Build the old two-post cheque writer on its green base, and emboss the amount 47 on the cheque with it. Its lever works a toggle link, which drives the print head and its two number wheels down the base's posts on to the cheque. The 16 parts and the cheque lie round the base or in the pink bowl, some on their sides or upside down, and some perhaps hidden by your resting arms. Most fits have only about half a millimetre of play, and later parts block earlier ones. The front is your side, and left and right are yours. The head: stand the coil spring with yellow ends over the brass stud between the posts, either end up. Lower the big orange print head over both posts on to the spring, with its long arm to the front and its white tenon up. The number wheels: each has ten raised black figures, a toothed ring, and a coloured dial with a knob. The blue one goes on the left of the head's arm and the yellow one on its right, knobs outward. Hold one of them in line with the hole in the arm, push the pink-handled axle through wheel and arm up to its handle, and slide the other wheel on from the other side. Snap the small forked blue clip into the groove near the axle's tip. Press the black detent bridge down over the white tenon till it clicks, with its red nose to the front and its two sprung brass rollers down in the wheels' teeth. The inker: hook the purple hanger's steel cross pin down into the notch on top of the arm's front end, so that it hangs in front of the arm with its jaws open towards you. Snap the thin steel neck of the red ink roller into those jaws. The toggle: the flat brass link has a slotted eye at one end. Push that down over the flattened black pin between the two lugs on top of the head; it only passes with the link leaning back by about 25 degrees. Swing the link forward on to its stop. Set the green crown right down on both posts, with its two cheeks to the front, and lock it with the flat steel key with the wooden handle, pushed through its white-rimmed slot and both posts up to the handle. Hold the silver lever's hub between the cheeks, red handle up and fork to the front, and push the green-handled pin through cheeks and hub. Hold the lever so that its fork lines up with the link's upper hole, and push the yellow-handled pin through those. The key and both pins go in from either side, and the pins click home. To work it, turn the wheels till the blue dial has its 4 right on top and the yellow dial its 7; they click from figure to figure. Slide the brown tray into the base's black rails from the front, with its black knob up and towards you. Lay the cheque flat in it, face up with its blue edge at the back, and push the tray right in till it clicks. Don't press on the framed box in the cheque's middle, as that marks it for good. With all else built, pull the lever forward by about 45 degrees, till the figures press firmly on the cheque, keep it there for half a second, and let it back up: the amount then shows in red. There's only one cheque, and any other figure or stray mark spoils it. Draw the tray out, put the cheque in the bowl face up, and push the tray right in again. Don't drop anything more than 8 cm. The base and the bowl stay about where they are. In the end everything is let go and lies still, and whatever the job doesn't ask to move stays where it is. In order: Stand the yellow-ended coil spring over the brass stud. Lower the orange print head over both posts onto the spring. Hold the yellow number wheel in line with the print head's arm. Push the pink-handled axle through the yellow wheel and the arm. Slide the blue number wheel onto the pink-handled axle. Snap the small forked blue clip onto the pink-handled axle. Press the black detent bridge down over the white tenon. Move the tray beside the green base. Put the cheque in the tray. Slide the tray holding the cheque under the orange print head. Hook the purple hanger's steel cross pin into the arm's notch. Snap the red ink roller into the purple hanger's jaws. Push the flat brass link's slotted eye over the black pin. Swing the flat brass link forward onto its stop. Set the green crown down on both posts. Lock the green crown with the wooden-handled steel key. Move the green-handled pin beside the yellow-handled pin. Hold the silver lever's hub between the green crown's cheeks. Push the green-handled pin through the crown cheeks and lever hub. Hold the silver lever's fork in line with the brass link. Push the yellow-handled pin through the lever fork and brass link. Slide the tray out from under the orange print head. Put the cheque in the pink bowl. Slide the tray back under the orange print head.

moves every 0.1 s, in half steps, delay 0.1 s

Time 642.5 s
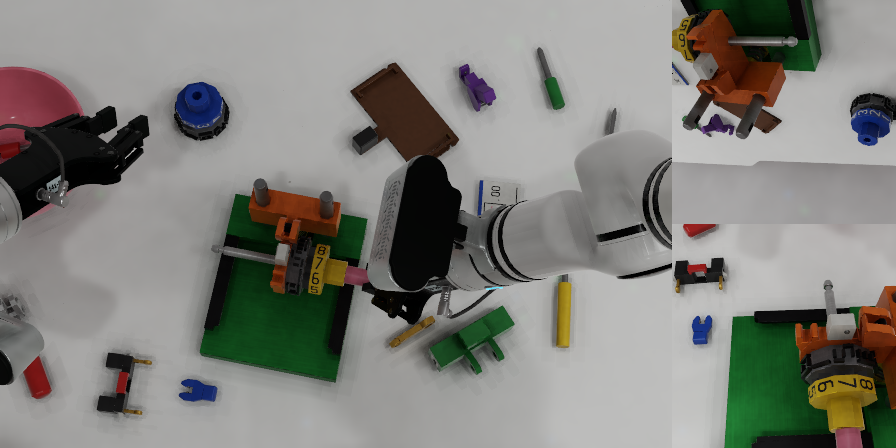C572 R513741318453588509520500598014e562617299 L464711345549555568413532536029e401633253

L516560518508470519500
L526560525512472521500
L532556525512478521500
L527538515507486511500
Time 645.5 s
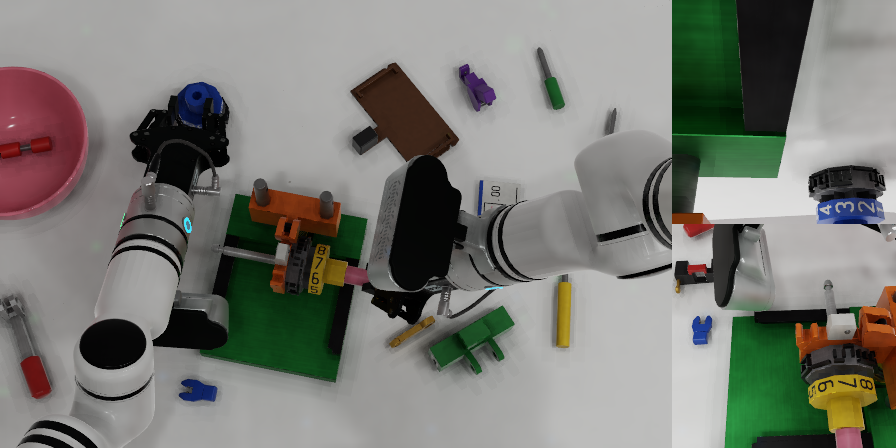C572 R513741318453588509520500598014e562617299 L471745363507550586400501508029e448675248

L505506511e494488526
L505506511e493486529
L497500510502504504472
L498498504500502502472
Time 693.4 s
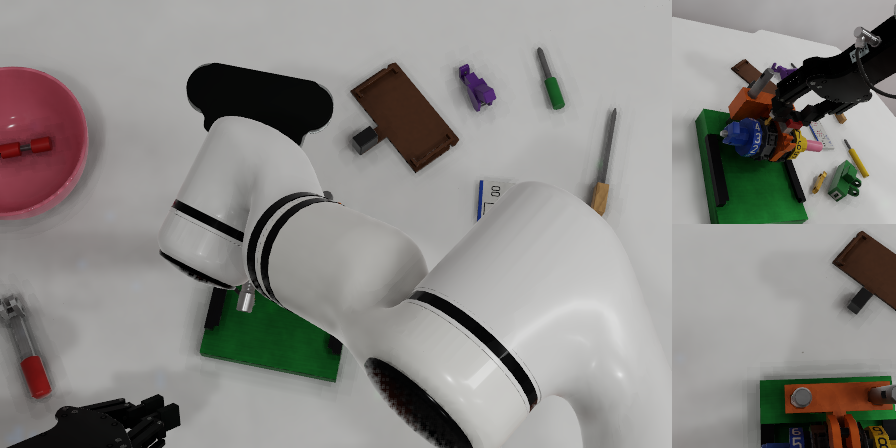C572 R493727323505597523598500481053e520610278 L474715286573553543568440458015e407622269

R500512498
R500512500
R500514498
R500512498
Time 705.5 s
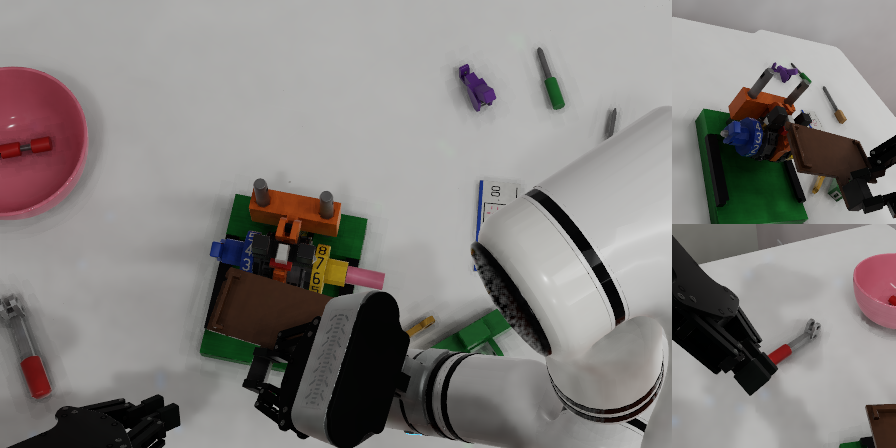C572 R489722294433572519529500596021e531612288 L474715286573553543568440458015e407622269

R496542482
R496540484500494502490
R491548487502492502490e521552508
R494554477500494500490e525552508
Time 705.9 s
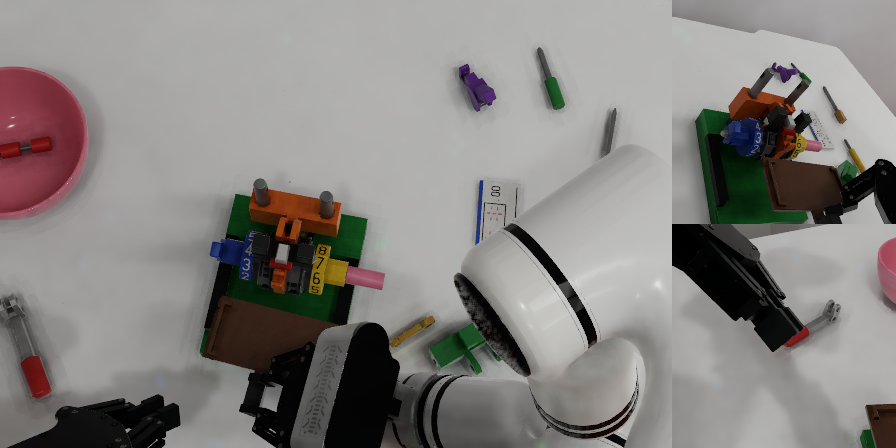C572 R488732290432572517524500597021e531623288 L474715286573553543568440458015e407622269

R496542484500498502490
R497526490
R497522492500498500490
R496520496e525520508
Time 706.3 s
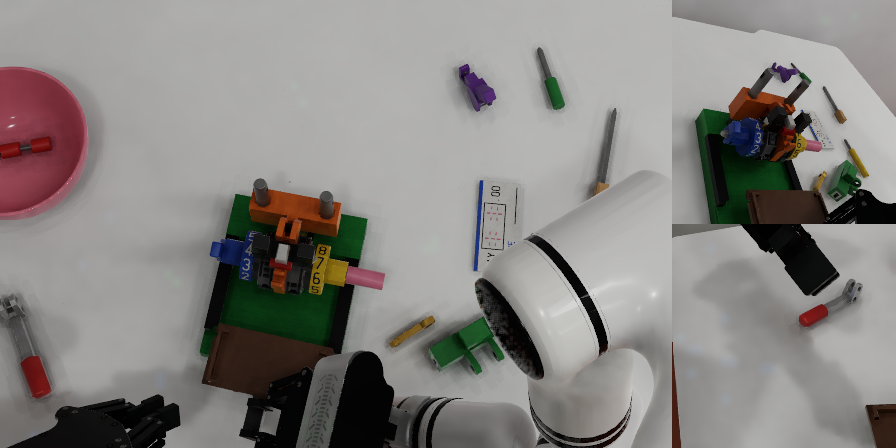C572 R487740287432571515522500598021e535631289 L474715286573553543568440458015e407622269

R499520494500498500490e533520513
R500516500
R498514504
R496514498500498502490
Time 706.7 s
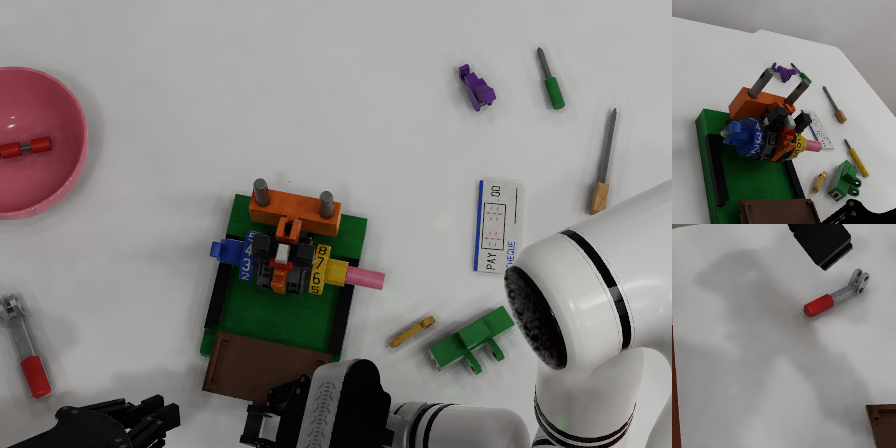C572 R487744286432572514521500598021e539635290 L474715286573553543568440458015e407622269

R498514496e524516506
R498514496500498500490e527514509
R500506502
R499500506
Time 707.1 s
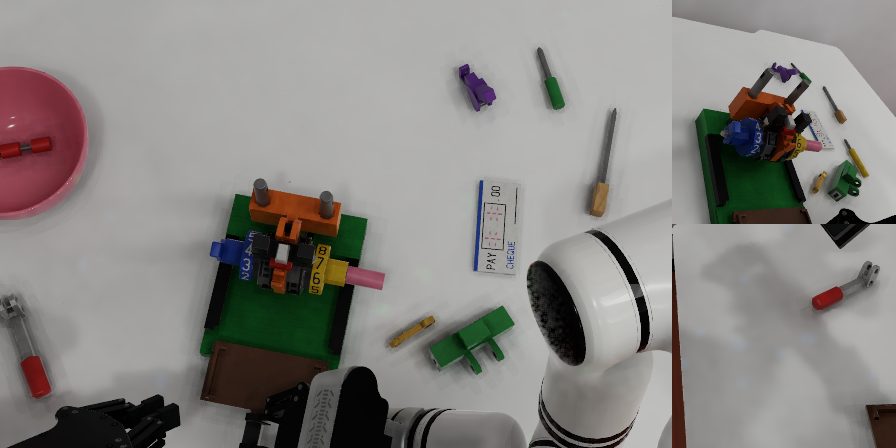C572 R487747285431572513519501598021e542637291 L474715286573553543568440458015e407622269

R498498504
R498498504
R498498504
R498498504
R498498504
R498498504
R498498504
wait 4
R500504502
R500506504
R500510500
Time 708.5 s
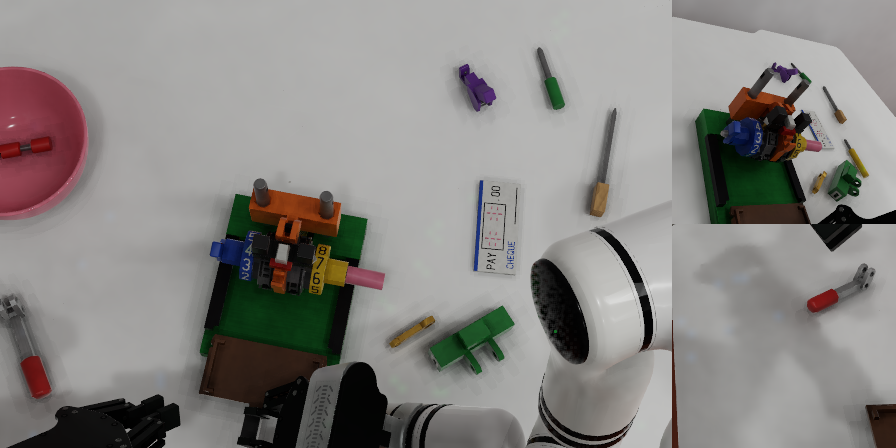C572 R486747286431571514519500598021e543638291 L474715286573553543568440458015e407622269

R500512496
R502508498e526506506
R504504502e531504511
R507502511
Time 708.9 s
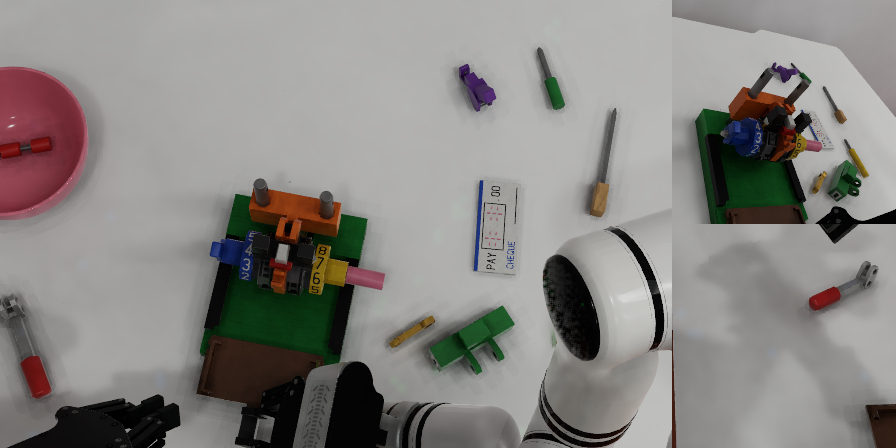C572 R486748286431571513519500598021e545639292 L474715286573553543568440458015e407622269

R507502511
R503502506
R503502506
R505502507
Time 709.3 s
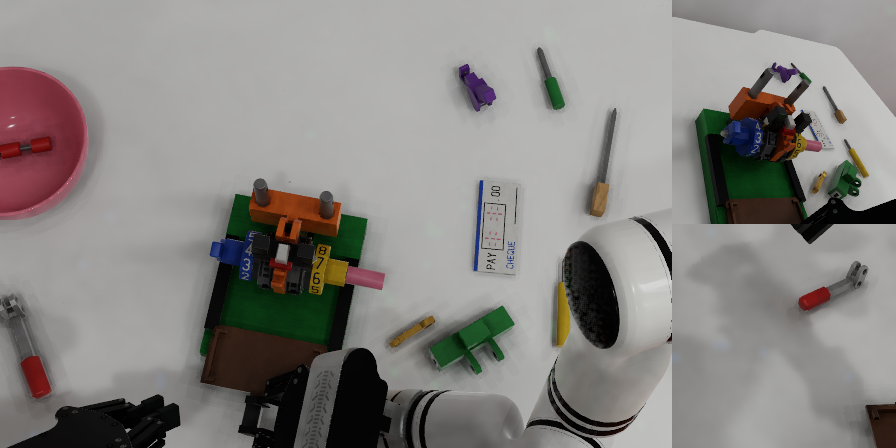C572 R486748289431571513519500598021e547638293 L474715286573553543568440458015e407622269

R505502507e522502506
R504502504e520502506
R504502504
R502502502
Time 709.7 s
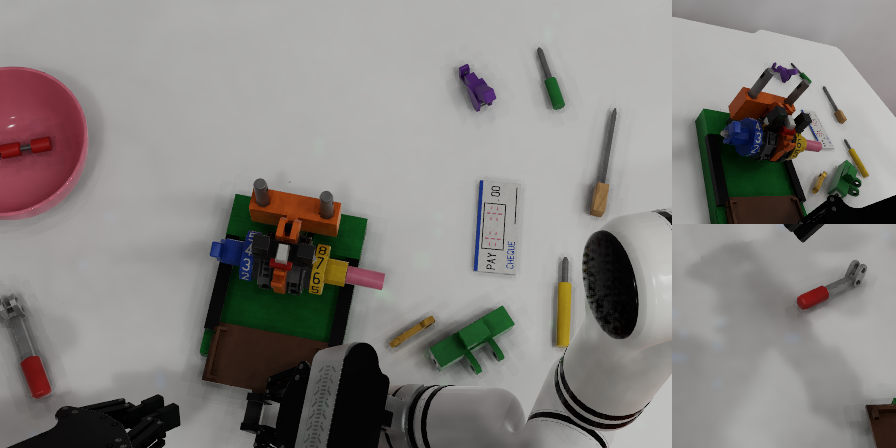C572 R487748289431571513519501598021e549638293 L474715286573553543568440458015e407622269

hold
R502502502
R502502502
R502502502
R502502502
R502502502
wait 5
R502500498
R502500496
R501500492
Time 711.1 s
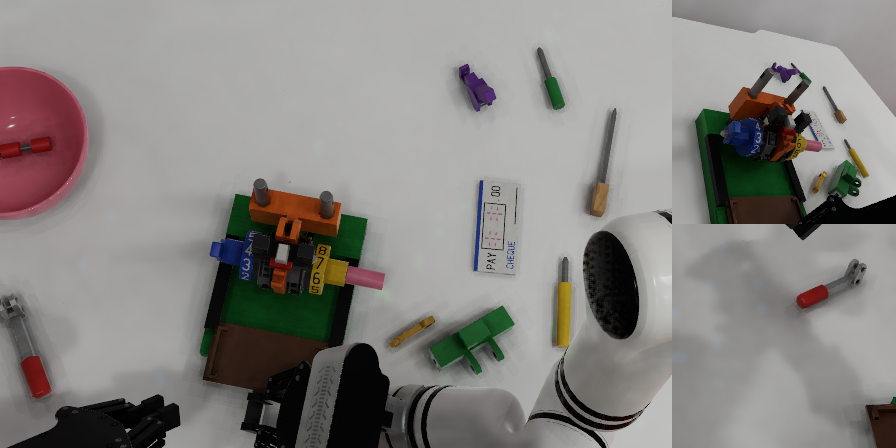C572 R487748290431571514520500598021e550639293 L474715286573553543568440458015e407622269

R500500484
R499500488
R500500500500500500490
hold
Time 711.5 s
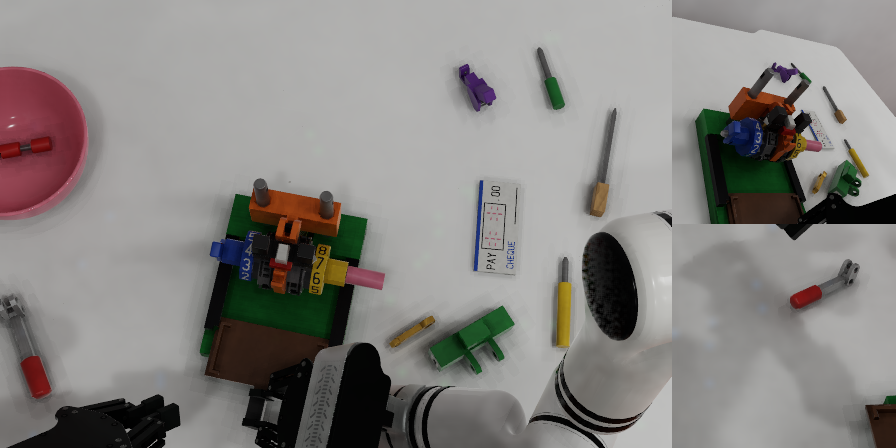C572 R487748290431571515521500598021e549639293 L474715286573553543568440458015e407622269

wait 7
R498500496500500500514
R498500496
R499500494
R497498492500498502491
R497498494498498502489
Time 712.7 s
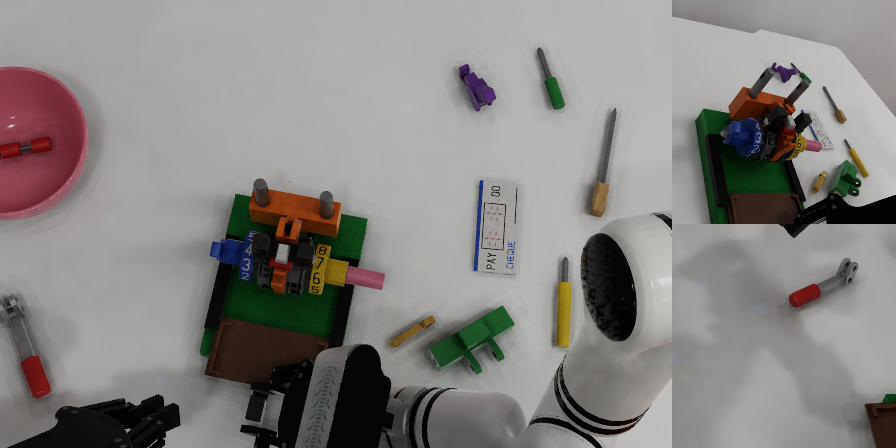C572 R487748290432571515521499598032e549639293 L474715286573553543568440458015e407622269

R496498496498500500493
hold
R496498498e510502501
R496498498e510504501
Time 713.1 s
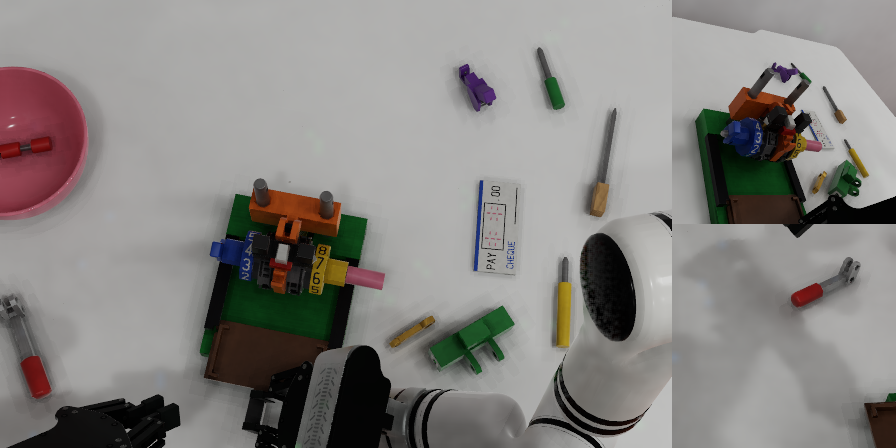C572 R487748290432571515521500598024e549639293 L474715286573553543568440458015e407622269

hold
hold
hold
R498500498500498502509
R498500500500500502509
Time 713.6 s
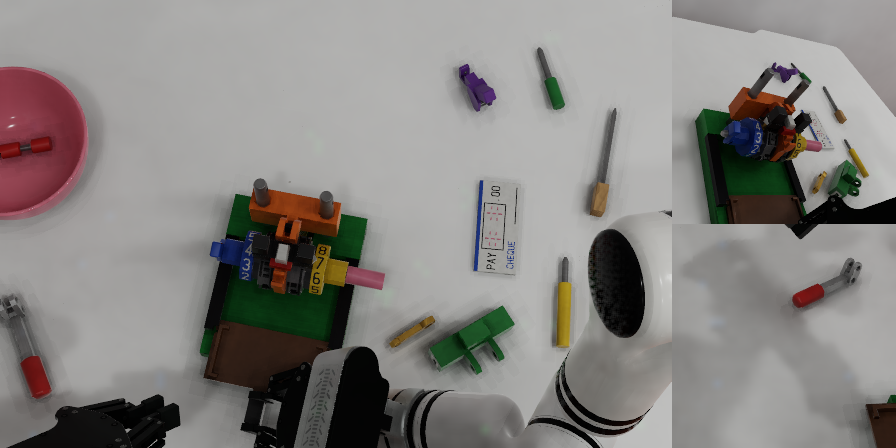C572 R487748289431571514521500598025e550639293 L474715286573553543568440458015e407622269

R500500502500500500507
hold
hold
hold
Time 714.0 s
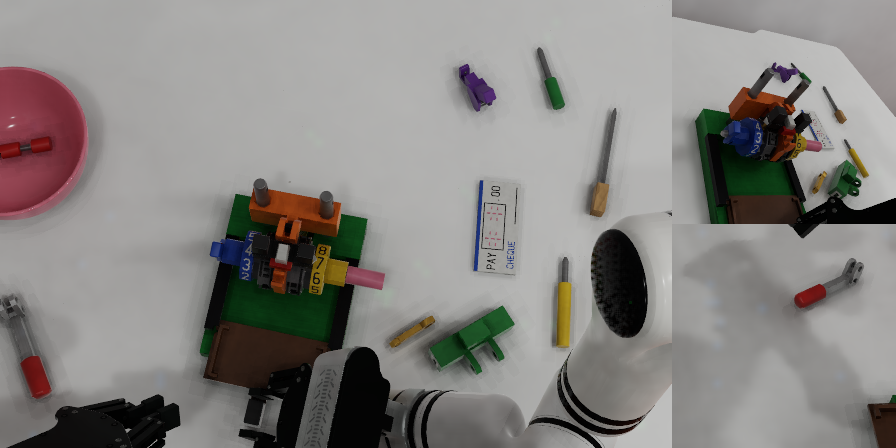C572 R487748289431571514520500598032e551639294 L474715286573553543568440458015e407622269

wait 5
R518482500
R534464497
R544462520505498492521
R546464541505498488521
R542466548507498489513
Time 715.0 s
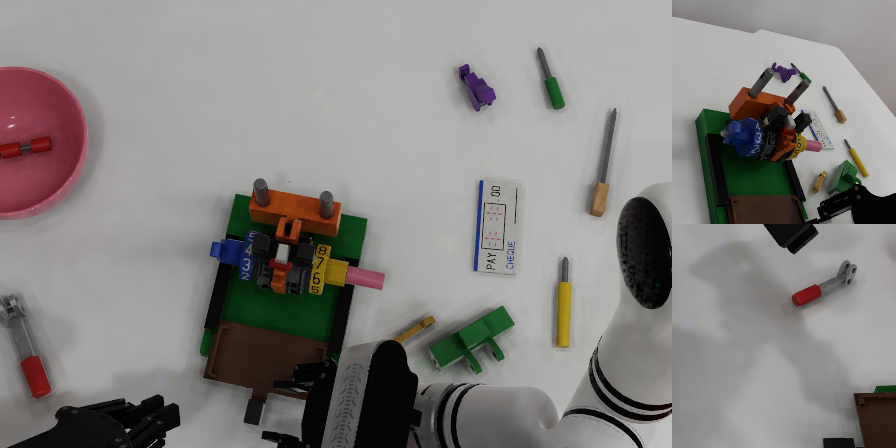C572 R493742290433573514519499598045e553632296 L474715286573553543568440458015e407622269

R544474548507494485500
R546478549506492482500
R545478553506492480500
R527488531532458483500
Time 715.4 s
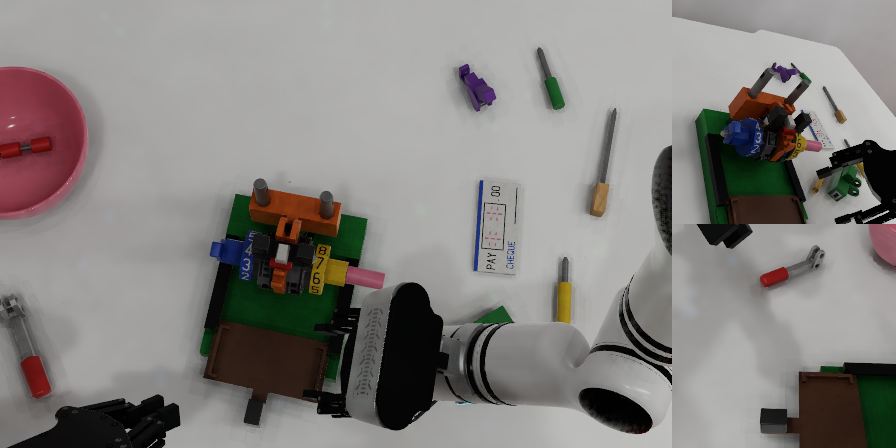C572 R503737300441580514515493599052e553620298 L474715286573553543568440458015e407622269

R507494511556422483500
R497502492560412484500
R491500491560412486500
R497502492558414485500
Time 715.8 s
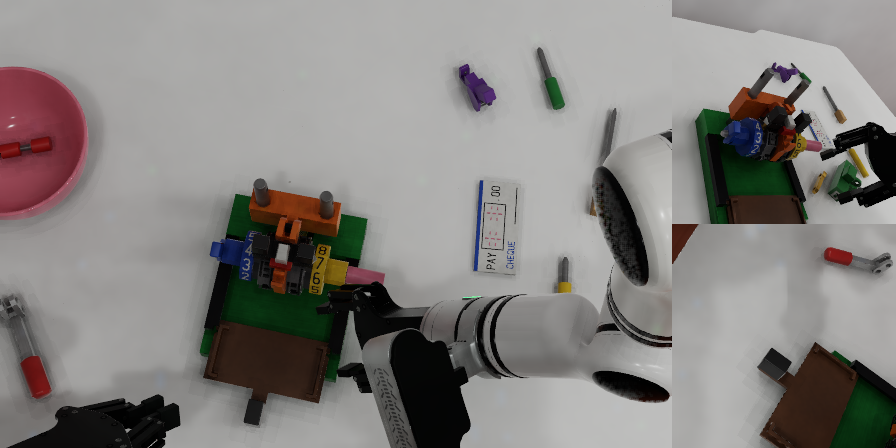C572 R505736304444581516461457582052e544616295 L474715286573553543568440458015e407622269

R495500493558414485500
R516498518534446479500
R536496540512480475500
R536492544508490481500
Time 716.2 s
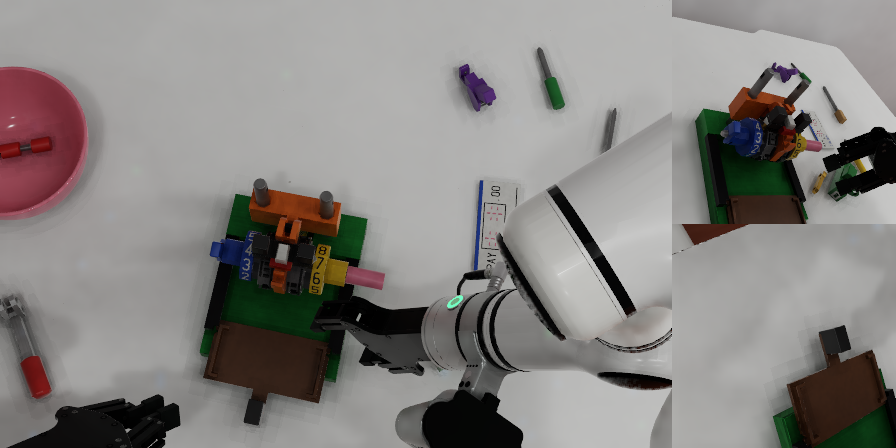C572 R508736306448584514424447538052e535616291 L474715286573553543568440458015e407622269

R538492544506490480500
R546494549504488474500
R536494544506488478500
R536494540506488478500
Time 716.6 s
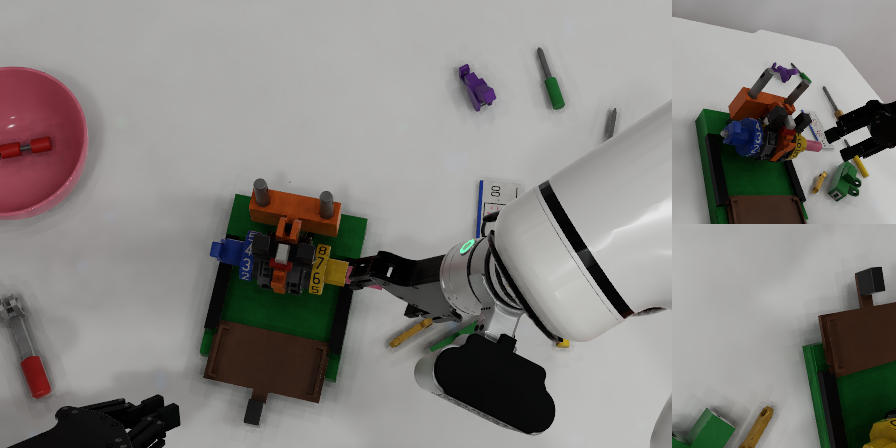C572 R516735315461591514414458531052e533610289 L474715286573553543568440458015e407622269

R546494545504488474500
R536494542506488478500
R537496538506488480500
R546498541504488476500
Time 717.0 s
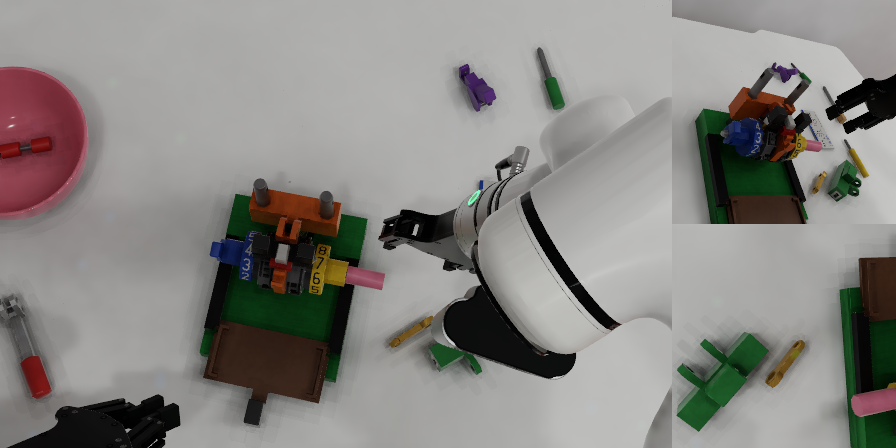C572 R524733324474595516407471523052e531609288 L474715286573553543568440458015e407622269

R539498538504488478500
R535504533502488480500
R541508538502490480500
R545510538502490480500
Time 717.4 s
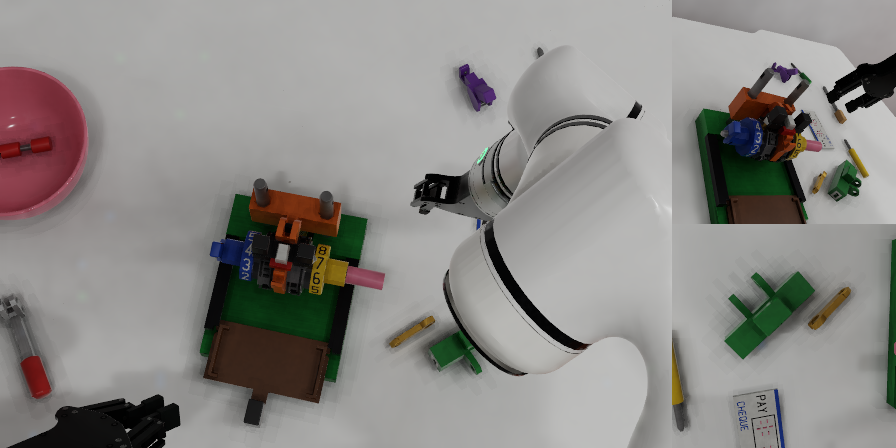C572 R533732334488598518403485517052e528612286 L474715286573553543568440458015e407622269

R527512517499492488500
R521514512499494492500
R523516514499496494500
R525514516499496494500
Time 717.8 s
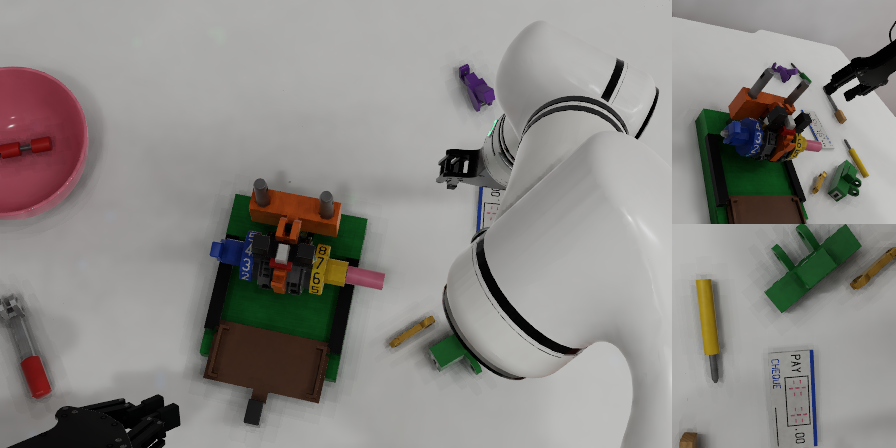C572 R539734340496598519401494512052e529617287 L474715286573553543568440458015e407622269

R519514510497498494500
R513512507
R512512503e515504509
R514510503498498496500e515502509
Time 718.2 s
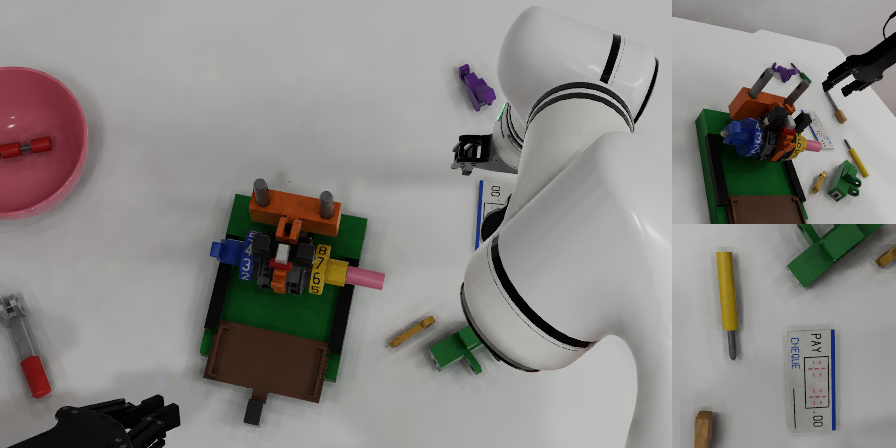C572 R542736343499598518401497511052e531621289 L474715286573553543568440458015e407622269

R513504509
R511504509
R511506507500500498500
R508506503
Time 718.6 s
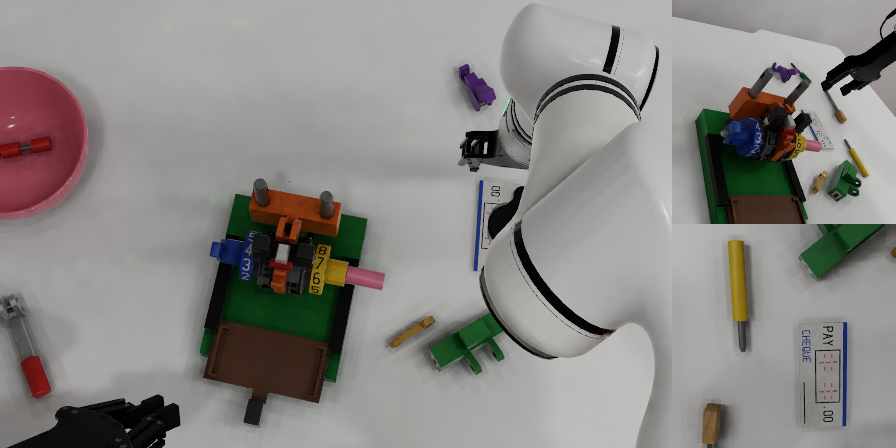C572 R544736345501598518400499510052e533621290 L474715286573553543568440458015e407622269

R502504498
R503504494
R502504496
R500504496
R500502496
R502502496
R500502496
R500502496
R500502496
R500502496
R500502496
R500502496
hold
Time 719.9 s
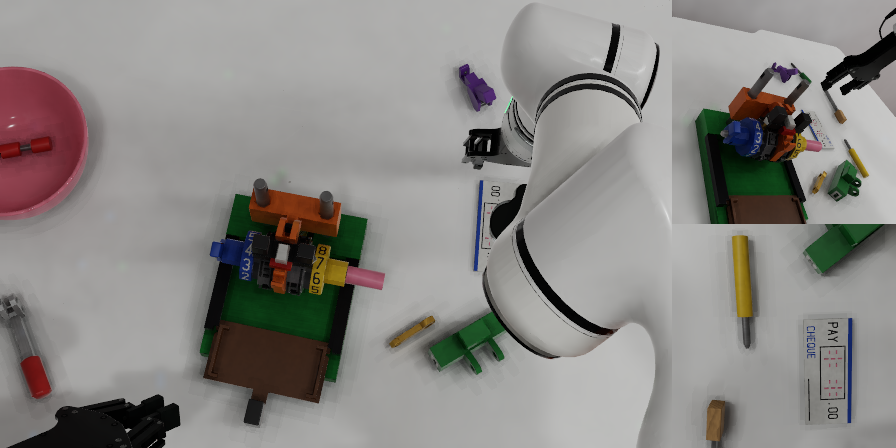C572 R545737345501598518400499510052e534622290 L474715286573553543568440458015e407622269

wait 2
R498522476492500501500
R496540453484500500500
R500536458486500501500
R500534462488498501500
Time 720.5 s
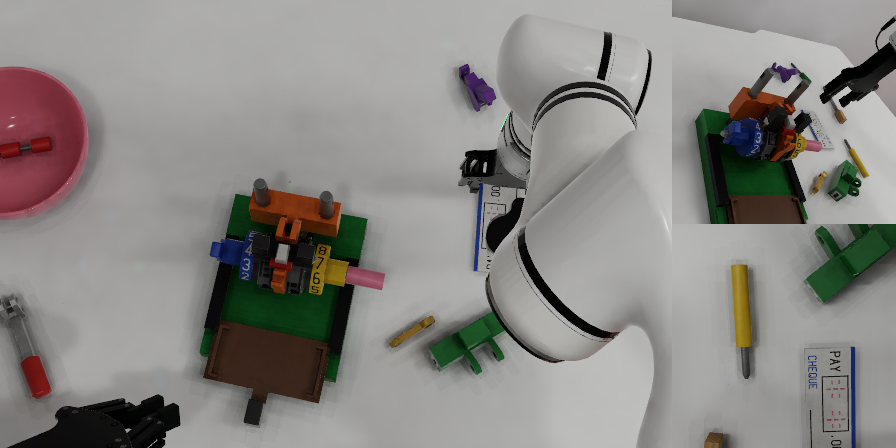C572 R544741340501599512401500510052e535625290 L474715286573553543568440458015e407622269

R498536462486500501500
R498536460486500501500
R500522476492498501500
R502520484
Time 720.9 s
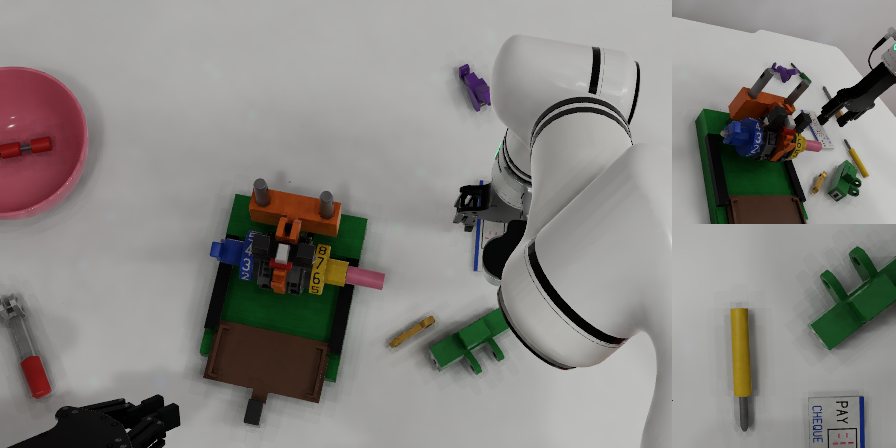C572 R543747333500600503400500509052e537630290 L474715286573553543568440458015e407622269

R501524490498500500500
R499524490
R501520490496500500500e518514506
R501518494e520512506
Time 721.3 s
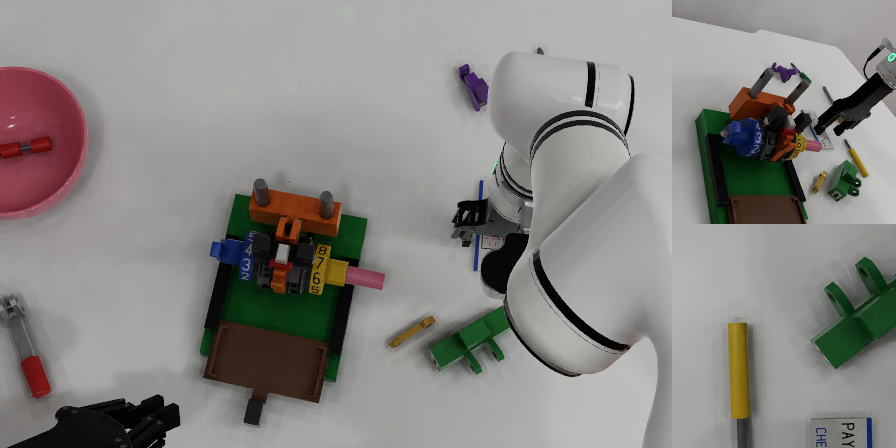C572 R543752330500600501400500509052e538633290 L474715286573553543568440458015e407622269

R504510500
R504510500
R502512502
R502516500
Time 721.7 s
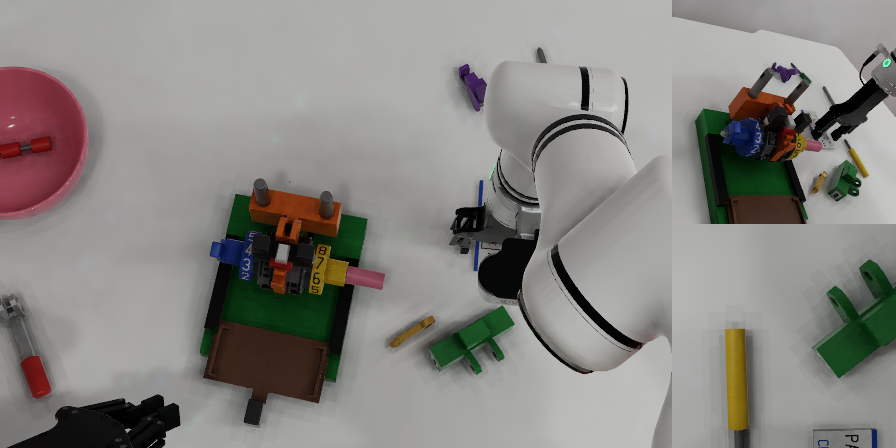C572 R543754330500600501400500509052e540635291 L474715286573553543568440458015e407622269

R502510498
R502506496498500500460
R502502500500500500460
R502502498500500500460
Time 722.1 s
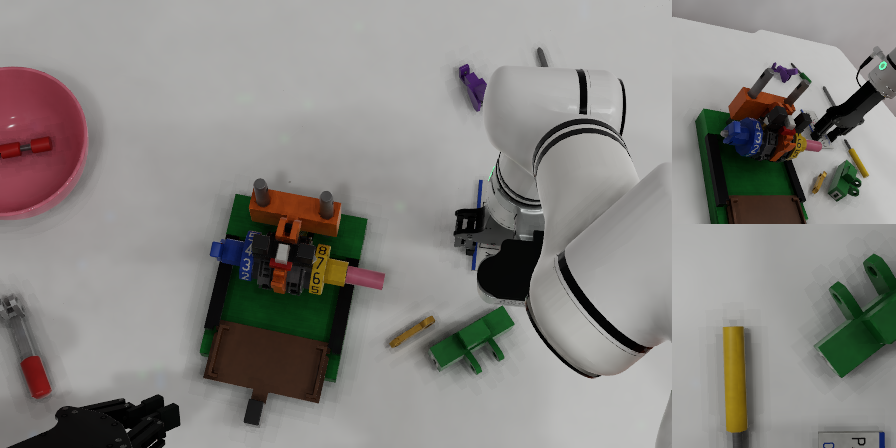C572 R543756330500600501400500509040e541637291 L474715286573553543568440458015e407622269

R500502498500502500462
R500502498500502500462
R502502498500500500462
hold
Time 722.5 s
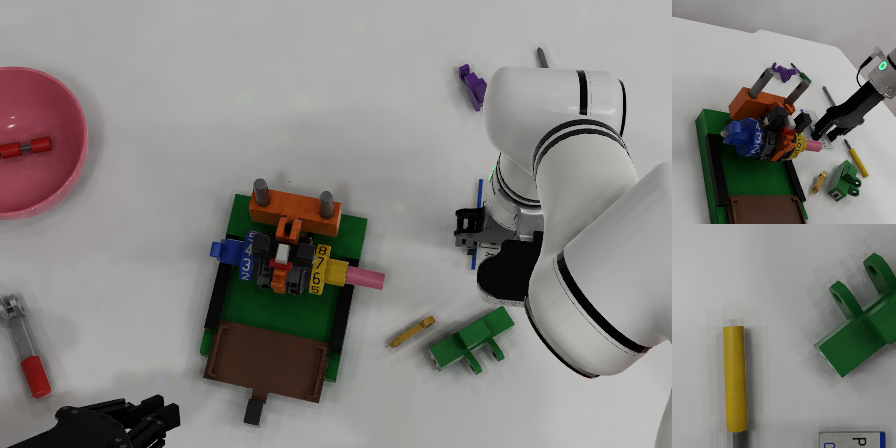C572 R543756330500600501400500509039e541637291 L474715286573553543568440458015e407622269

hold
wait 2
R500496498
R500492498
R496490502500516500490
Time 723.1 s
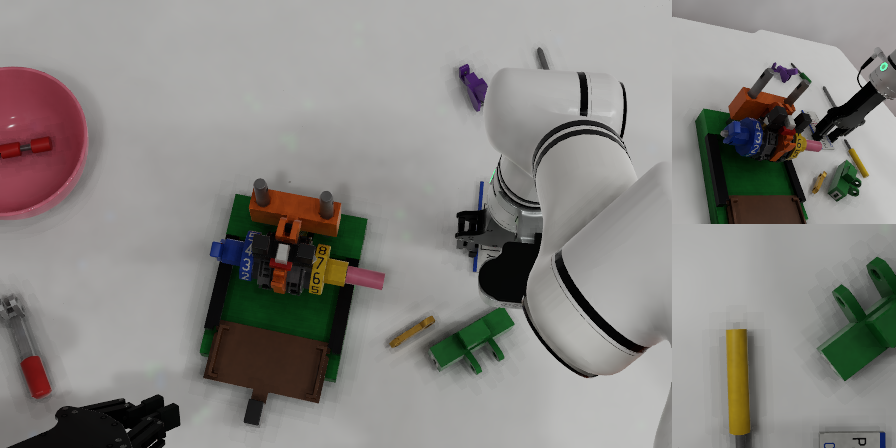C572 R543755329500600500400500509039e541636291 L474715286573553543568440458015e407622269

R493488505500534500490
R492488503500536500490
R490490503500536502490
R492492501500536502490
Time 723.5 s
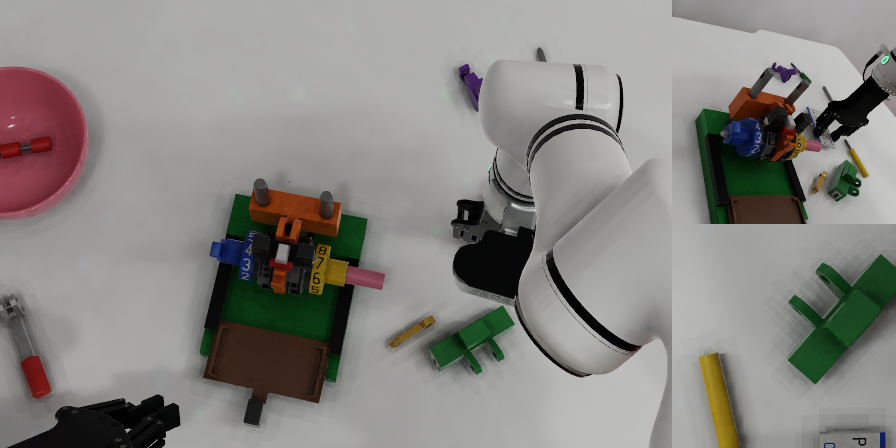C572 R542753330500600500405500532039e539635291 L474715286573553543568440458015e407622269

R494494499500536500490
R492496501500536500490
R490498499500536500490
R492500499500536500490
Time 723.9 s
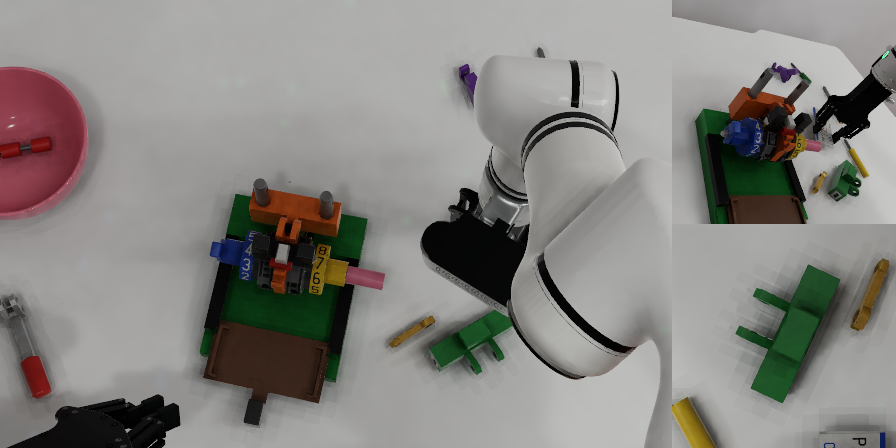C572 R541752330500600500418500557039e538635290 L474715286573553543568440458015e407622269

R492500499500534500490
R490500501500534500490e502494502
R488500501500536500490e502494502
R495498506502536500490
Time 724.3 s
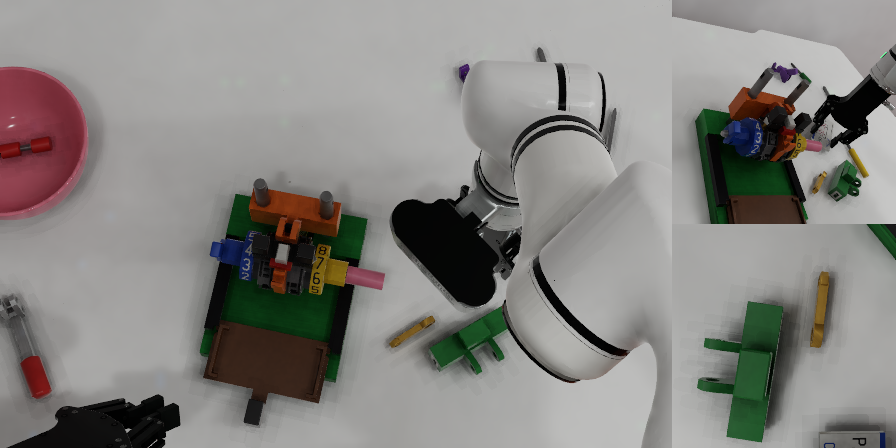C572 R539752329500600499436501577039e538635290 L474715286573553543568440458015e407622269

R495498506502536500490
R492500503502536500490
R490502501500534500490
R492504499500536500490
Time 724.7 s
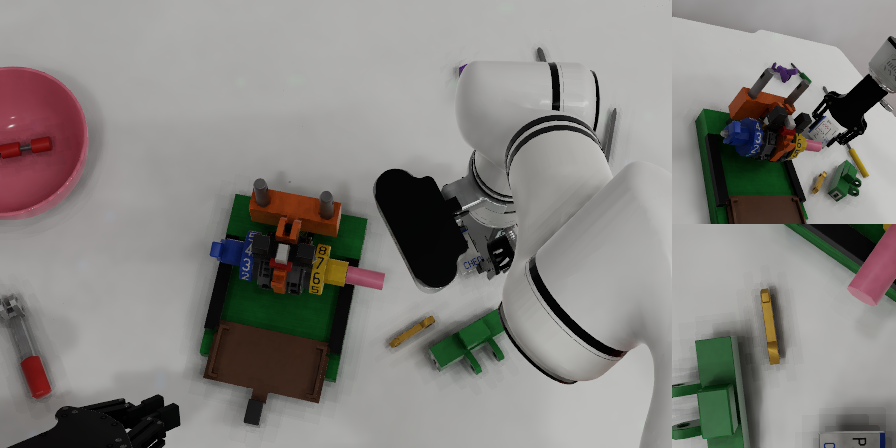C572 R538752330501600500460500592039e537635290 L474715286573553543568440458015e407622269

R492506499500536500490
R492508497500536500490
R492508497500536502490
R496510498500520502490
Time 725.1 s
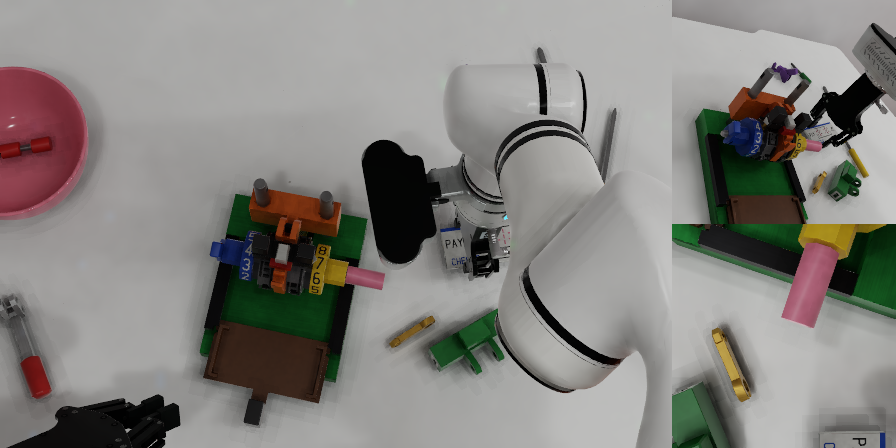C572 R536753330501600500487500599039e537636289 L474715286573553543568440458015e407622269

R498512500
R500512500
R502510498
R502506498
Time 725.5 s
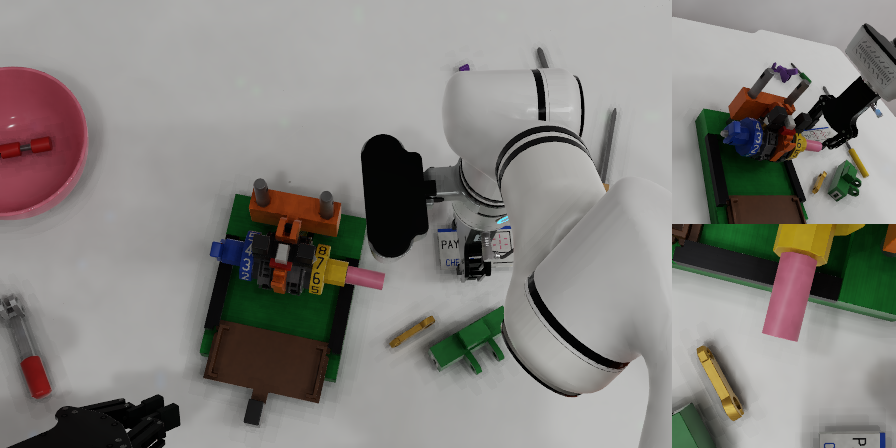C572 R536755330500600501492499600039e538638289 L474715286573553543568440458015e407622269

Re510498505
hold
hold
hold
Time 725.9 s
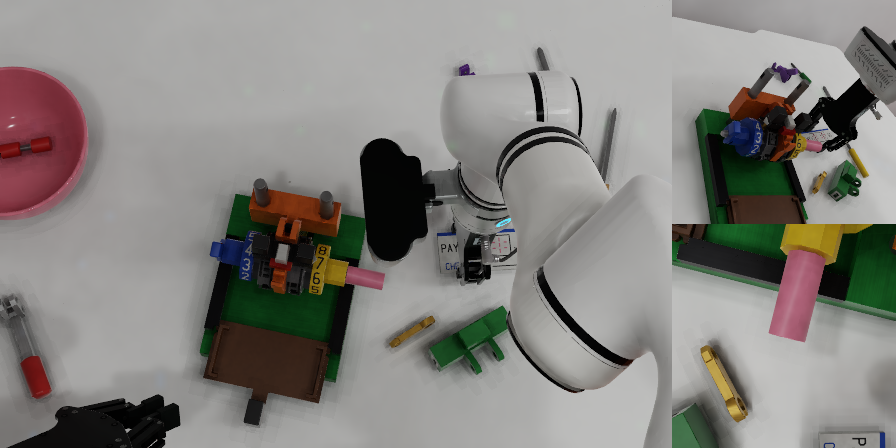C572 R536756329500600500491500600039e539638289 L474715286573553543568440458015e407622269

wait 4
R500500500500500500514
R500500500500500500513
R500500500500500500510
hold
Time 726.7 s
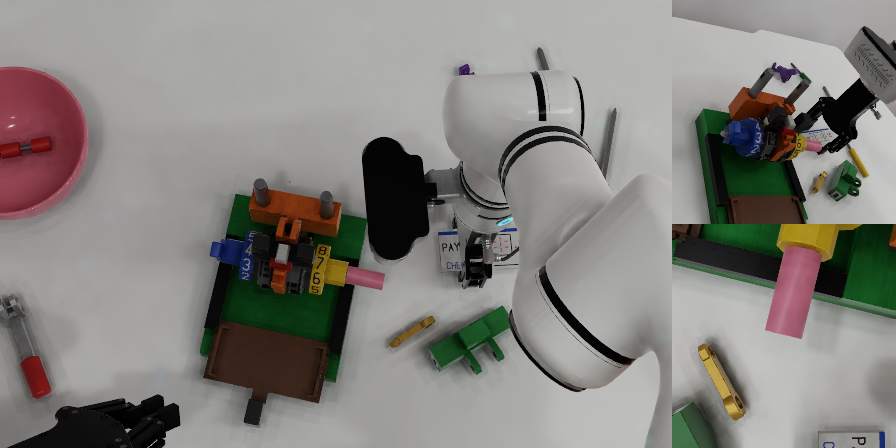C572 R536756329500600500492500600049e539638289 L474715286573553543568440458015e407622269

hold
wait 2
R512496501
R526494502
R532494505
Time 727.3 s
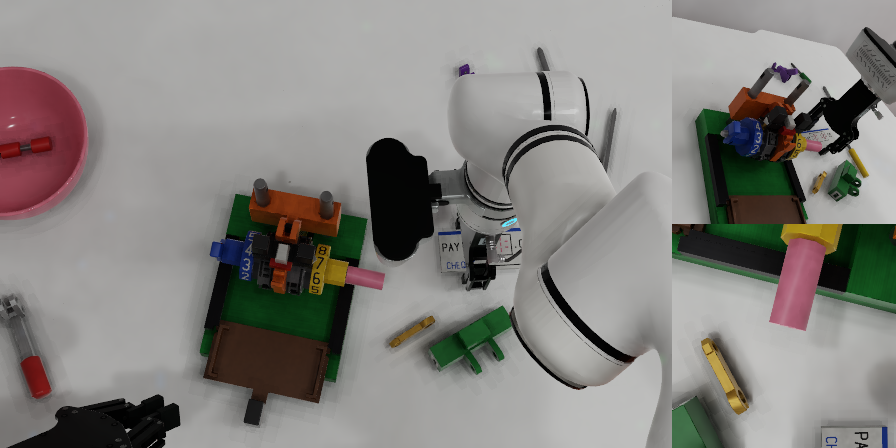C572 R538755329500600500492500600050e540638290 L474715286573553543568440458015e407622269

R526496506
R522498504
R520500502
R512502501
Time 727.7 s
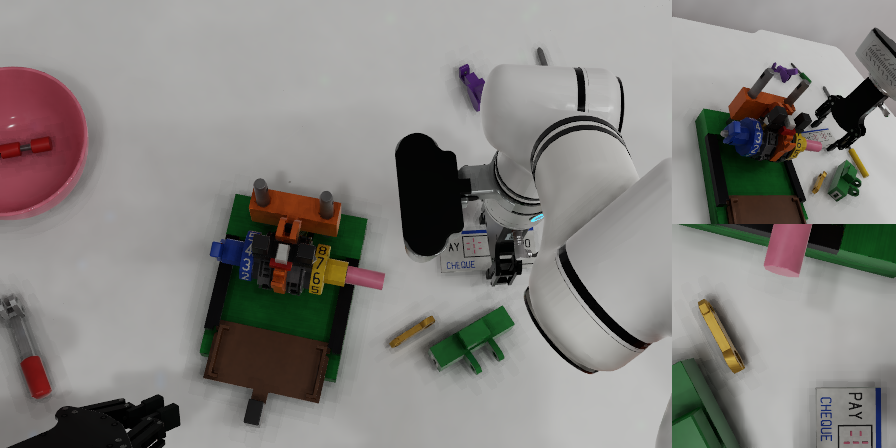C572 R543755330500600500491500600050e541636291 L474715286573553543568440458015e407622269

R510502503
R512502501
R516502502
R514502501
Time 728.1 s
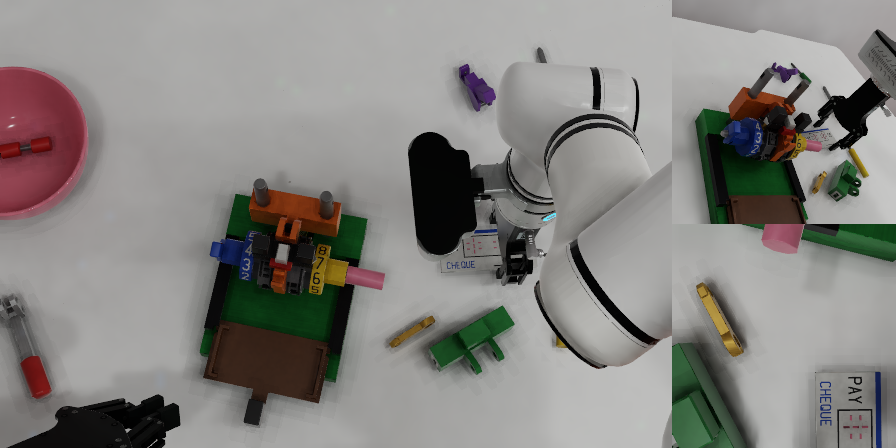C572 R545755330500600500492500600050e543636292 L474715286573553543568440458015e407622269

R508502501
R502504500
hold
hold
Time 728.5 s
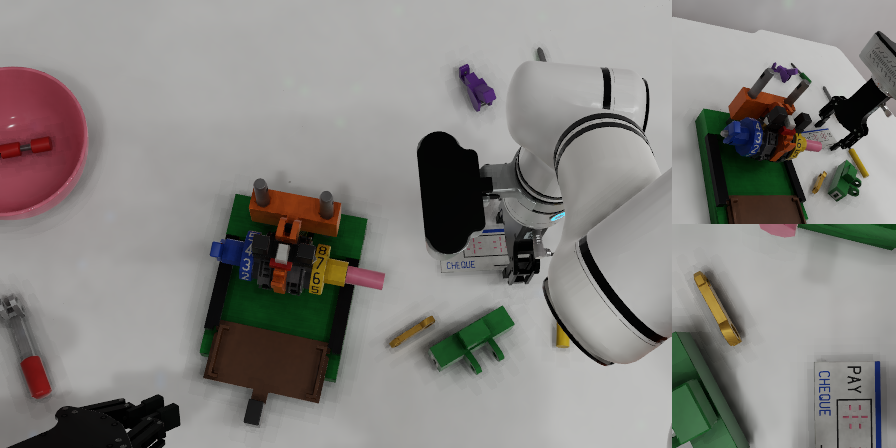C572 R547756331500600500492500600050e544636292 L474715286573553543568440458015e407622269

hold
hold
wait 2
R500500498500500500460
R500500498500500500460
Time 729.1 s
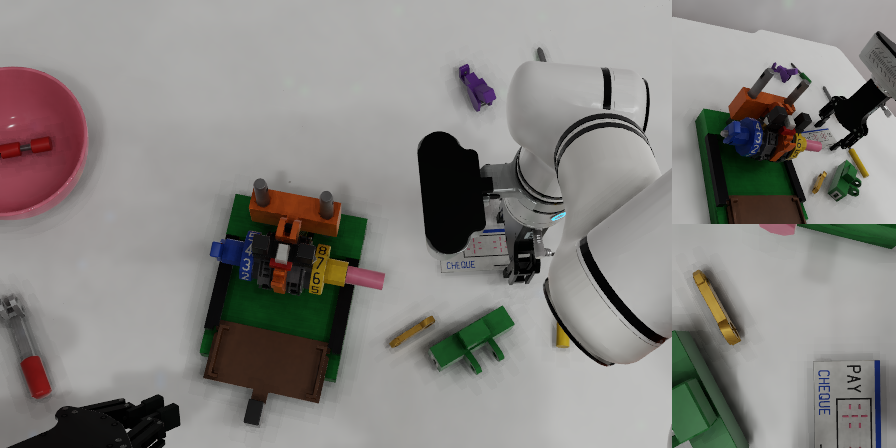C572 R547756331500600500492500600044e544636292 L474715286573553543568440458015e407622269

R498500498500500500462
R498500498500500500462
R498500498500500500462
hold
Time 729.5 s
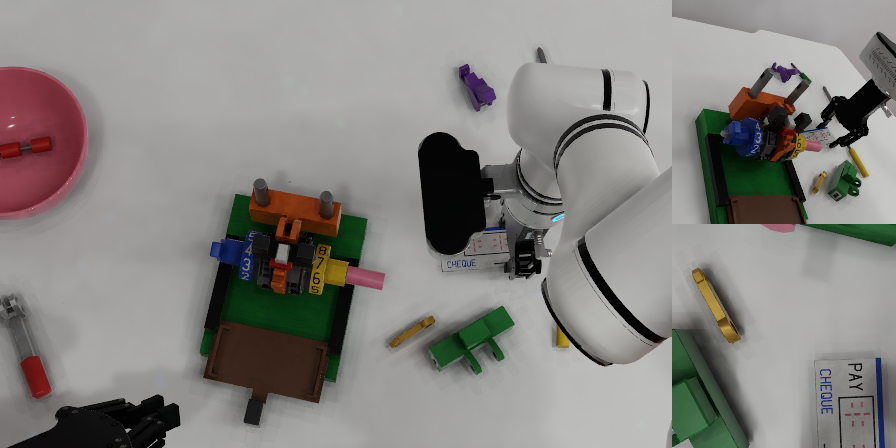C572 R547756331500600501492499600039e543636292 L474715286573553543568440458015e407622269

hold
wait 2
R496472496
R495446491
R489430493502502502490
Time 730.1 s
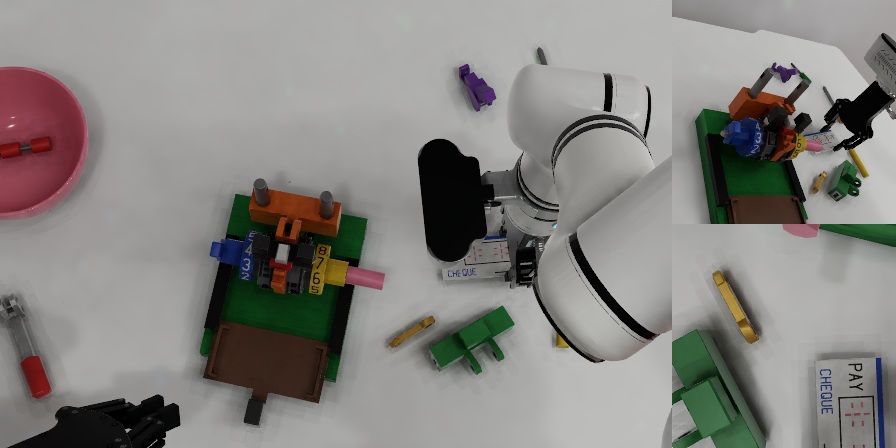C572 R547753328501600499492501600039e541632292 L474715286573553543568440458015e407622269

R485430487
R479454464501506508490
R472474453501508512490
R476486452499510510490
